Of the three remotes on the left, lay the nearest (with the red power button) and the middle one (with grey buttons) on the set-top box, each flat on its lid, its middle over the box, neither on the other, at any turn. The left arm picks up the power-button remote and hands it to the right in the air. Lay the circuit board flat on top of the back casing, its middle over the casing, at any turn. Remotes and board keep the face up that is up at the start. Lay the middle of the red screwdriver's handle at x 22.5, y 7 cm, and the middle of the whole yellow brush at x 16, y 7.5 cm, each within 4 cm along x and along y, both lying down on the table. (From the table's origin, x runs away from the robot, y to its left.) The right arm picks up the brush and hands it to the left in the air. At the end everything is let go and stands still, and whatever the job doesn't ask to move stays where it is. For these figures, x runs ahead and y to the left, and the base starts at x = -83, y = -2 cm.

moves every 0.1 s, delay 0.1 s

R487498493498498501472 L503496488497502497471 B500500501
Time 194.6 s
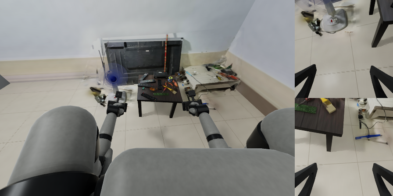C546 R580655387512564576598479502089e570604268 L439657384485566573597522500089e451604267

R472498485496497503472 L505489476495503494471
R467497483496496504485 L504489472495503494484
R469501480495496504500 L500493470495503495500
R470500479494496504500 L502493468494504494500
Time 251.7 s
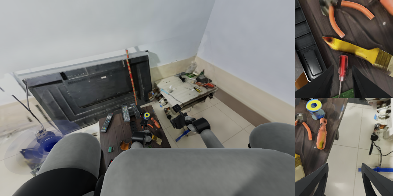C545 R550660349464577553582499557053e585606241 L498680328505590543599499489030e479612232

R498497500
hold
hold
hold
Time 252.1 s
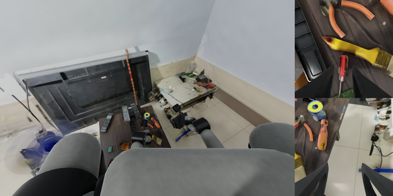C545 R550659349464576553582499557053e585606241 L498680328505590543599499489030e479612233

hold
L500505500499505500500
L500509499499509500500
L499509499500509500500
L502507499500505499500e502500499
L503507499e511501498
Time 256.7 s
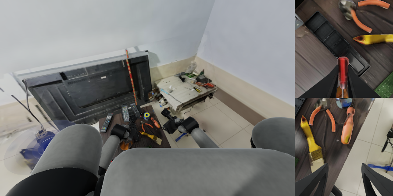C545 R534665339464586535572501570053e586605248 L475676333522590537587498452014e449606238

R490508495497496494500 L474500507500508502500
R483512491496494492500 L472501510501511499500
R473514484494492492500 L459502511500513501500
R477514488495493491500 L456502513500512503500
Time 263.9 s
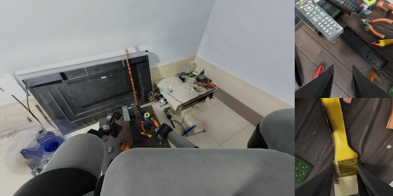C545 R518688328479597516557499582036e573605261 L459662336532577555587499450030e439599227

R500500500500500500495
R500500500500500500495
R500500500500500500505
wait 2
R500491500 L506500498501508500517
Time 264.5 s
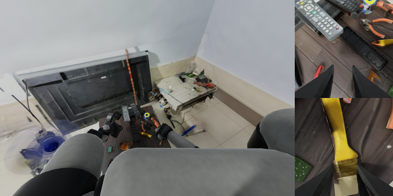C545 R518688328479597516557499582036e573605261 L459662336532577555587499450030e438599227

R500483500 L514502496502516499517
R500474494500494501500 L517504493502520498509
R504472488499489500500 L515507492501519499500
R510476483499485499500 L514504495502518499500
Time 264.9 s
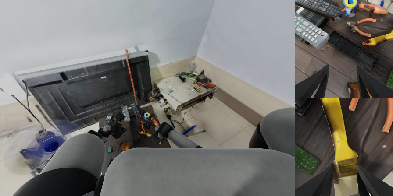C545 R517681326478596515553499585036e577603261 L465662335546573550574499433046e434596228

R512480481500483500500 L516503495502519498500
R509490487500490500500 L514504495502519499500
R505498496 L514504495501519499500
L515503495501519498500
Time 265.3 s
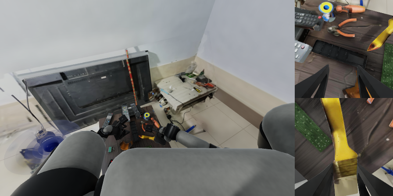C545 R521675320477597511538499592036e588598262 L472663332560570538554499416046e430593232

R498499500 L514503496502519498500
R498499500 L514504496502519498500
R498499500 L515504496501519498500
L516502497501518498500
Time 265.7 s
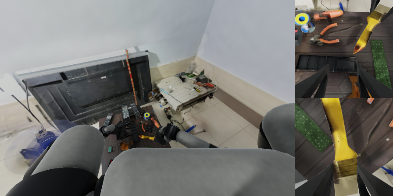C545 R520675320477597511538499592036e588598262 L479665329571567521529499404046e429592238

L518501498501518497500
L519503497501519497500
L519504497501519497500
L521504497501518497500
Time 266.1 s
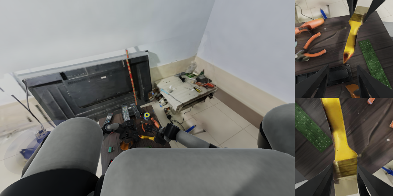C545 R520675320477597511538499592036e588598263 L486667326577564502503499400046e431593246

L523504497500518497500
L523507498500512498500
L520509500501505499500
L516510498
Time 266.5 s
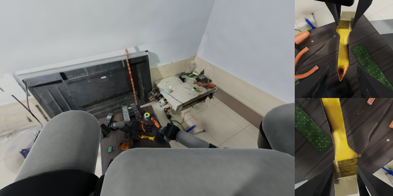C545 R520675320477597511538499592036e588598263 L494669325578561487484500401046e436596253

L513510497
L510506499500502500500
L508505499
L507505500
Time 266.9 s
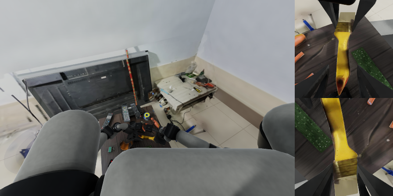C545 R520675320477597511538499592036e588598263 L498672324578561486482500402046e439598254

L508505500
L509505498
L509505499
L506504499
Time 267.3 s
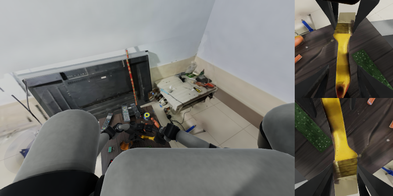C545 R520675320477597511538499592036e588598263 L500674324578561485482500402046e441599255

L504502499
L502501500
hold
L502501500
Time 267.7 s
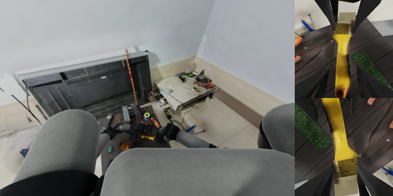C545 R520675320477597511538499592036e588598263 L501674323578561485482500402046e442599255

hold
hold
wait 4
L500500500500500500495
L500500500500500500495
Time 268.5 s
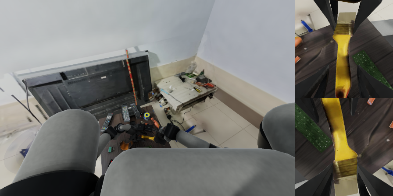C545 R520675320477597511538499592036e588598263 L502675323578561485481500402045e442599255

L500500500500500500491
L500500500500500500491
L500500500500500500491
L500500500500500500491
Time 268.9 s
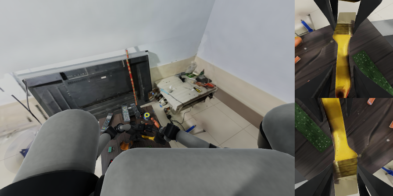C545 R520675320477597511538499592036e588598263 L502675323578561485481500402032e442599255

L500499500500500500491
L500500500500500500491
L500500500500500500491
L500499500500500500495
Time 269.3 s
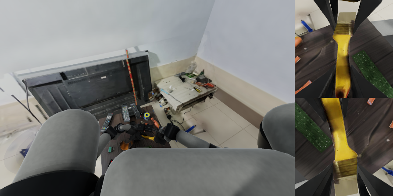C545 R520675320477597511538499592036e588598263 L502675323578561485481500402024e442599255

L500499500500500500495
L500500500500500500495
L499501500500499500505
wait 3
R500500500500500500525
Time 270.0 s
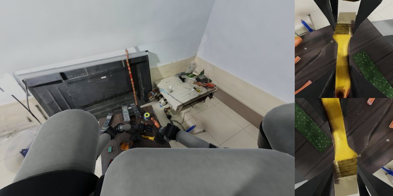C545 R520675320477597511538499592036e588598263 L502675323578561485481500402024e442599255

R500500500500500500525
R500500500500500500516
hold
hold
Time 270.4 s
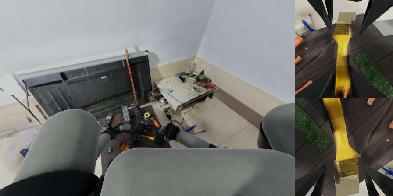C545 R520675320477597511538499592060e588598263 L502675324578561486482501402024e442599255

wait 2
R504490498
R509481496
R516474505501504503500
R524477513502508505500
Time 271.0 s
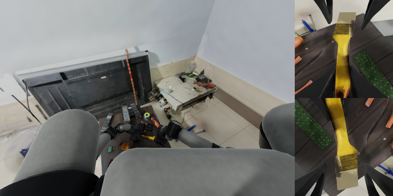C545 R521669320474596511539499592060e590597261 L502675324578561486482501402024e442599255

R531487519504513506500 L492497499499498500500
R526494516504513508500 L484493499499495500500
R519499512503512508500 L471495499500490500500
R517498513503511506500 L463499499500487501500
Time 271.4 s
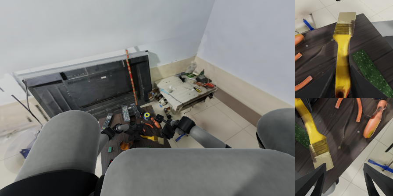C545 R532663329468592522554499584060e595597255 L498673324579560489486500401024e440599253

R512497512503509505500 L466502495499489501500
R511497512504508505500 L468502495499490500500
R510497513504508506500 L466501498500488500500
R512497514504509506500 L462501499500487500500
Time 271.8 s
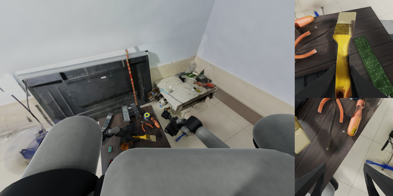C545 R538662335465588531564499577060e594599249 L484674323579561502503500400024e434596246

R506498508503506503500 L478501497500493500500
R506499508503506503500 L478503497500493500500
R509497512504507505500e496504493 L470501500500489499500
R515497516505510504500e495504493 L461503499500487500500
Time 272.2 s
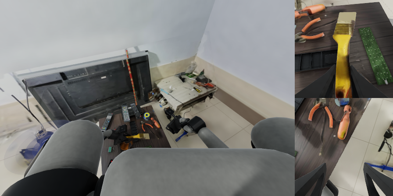C545 R542661340462584539571500570060e592602246 L474674323579561513516500401024e432595242

R509499509503506502500 L475503497500492501500
R508502507503506503500 L478504496500492500500
R512502511504508504500 L470504498500489499500
R516502515504510503500 L461504499500487500500
